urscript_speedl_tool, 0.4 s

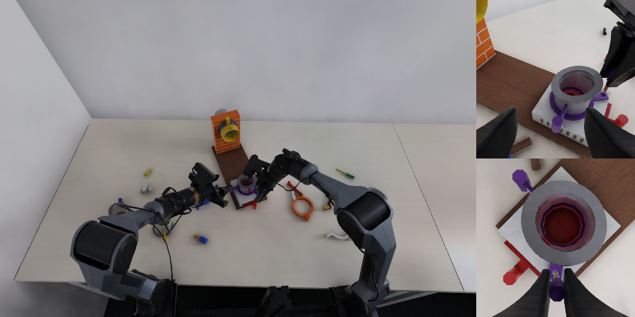R 73 838 457, -30 94 15, 43 -1 90, 10. L -56 792 447, 60 51 61, 73 -3 -68, 54. Camera 929, 0 82 57, 100 0 0

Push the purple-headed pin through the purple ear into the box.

speedl(in_tool([0.000, 0.000, 0.000, 0.00, 0.00, 0.00]), a=5) # right
rq_move(255) # right
speedl(in_tool([-0.054, 0.058, -0.022, -0.24, -0.08, 0.23]), a=5) # left
rq_move(114) # left
